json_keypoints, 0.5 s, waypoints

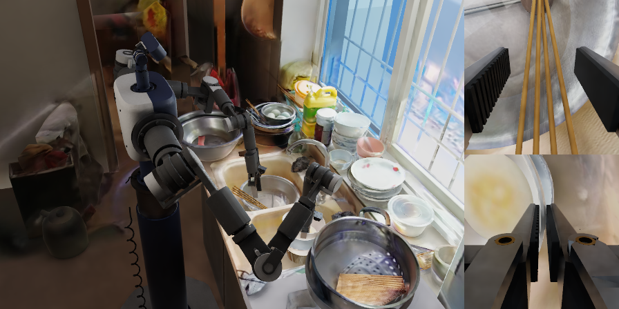R 438 -438 189, 9 16 -98, -49 -85 -19, 5. L 422 -70 111, 7 -24 -97, -64 -75 14, 50. Camera -249 -1453 1358, 31 77 -56, 93 -37 0
{"right": {"points": [426.6, -456.9, 307.3, 444.0, -426.8, 191.8, 431.5, -448.4, 187.1]}, "left": {"points": [413.8, -41.7, 227.0, 399.3, -96.7, 115.7, 444.5, -43.6, 105.8]}}

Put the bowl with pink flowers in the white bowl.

{"right": {"points": [421.2, -464.3, 250.3, 444.6, -426.8, 138.3, 435.1, -443.5, 132.5]}, "left": {"points": [415.1, -54.3, 166.3, 396.4, -112.4, 55.8, 448.8, -54.7, 44.6]}}
